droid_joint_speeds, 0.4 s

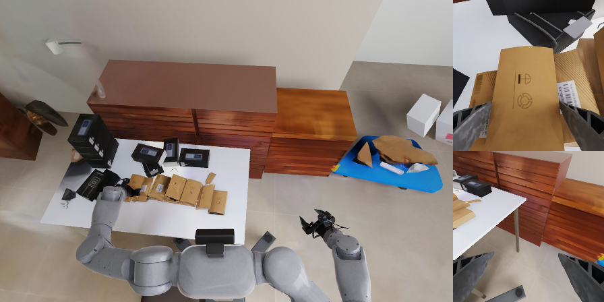R joints 6 50 -32 -120 50 6 33, 260 -407 236, 78 29 -56, 37 -93 3, 78. L joints 66 -27 -48 -60 -50 26 -20, 482 507 62, 58 -2 -82, -19 -97 -11, 78. Camera -111 -40 1357, 54 1 -84, -1 -100 -1

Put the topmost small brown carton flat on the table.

[0.00, 0.00, 0.00, 0.00, 0.00, 0.00, 0.00, 0.00, -0.15, -0.12, 0.05, 0.27, 0.08, -0.02, -0.22, 0.00]
